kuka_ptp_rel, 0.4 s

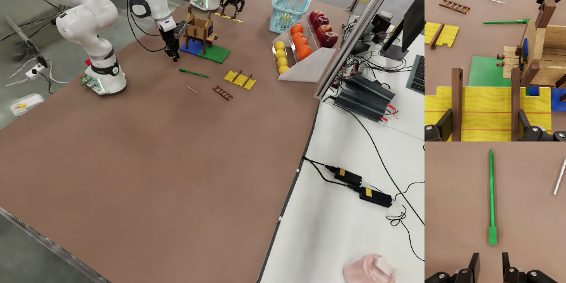R joints -7 -53 92 -164 79 142 3, 202 -234 81, 26 5 -96, 20 -98 1, 28. L joints 14 -16 -58 -151 -83 143 107, 321 157 185, 3 -61 -79, -99 -11 5, 74. Camera 861 -1141 862, -23 53 -82, 88 47 6

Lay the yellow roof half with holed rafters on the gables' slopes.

L: PTP_REL {A1 -14.11, A2 -11.05, A3 5.51, A4 -6.19, A5 -12.24, A6 -3.69, A7 -0.07}
L: GRIP(61.6)
